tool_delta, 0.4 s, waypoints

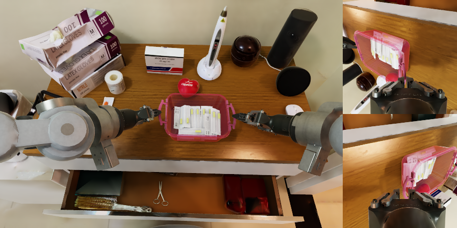R 194 562 305, -50 70 51, -81 -59 2, 19. L -33 550 313, 51 68 52, -81 59 2, 6. Camera 627, 1 87 49, 100 -1 0

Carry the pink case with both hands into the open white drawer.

R500499506500499501481 L500500500500500500494
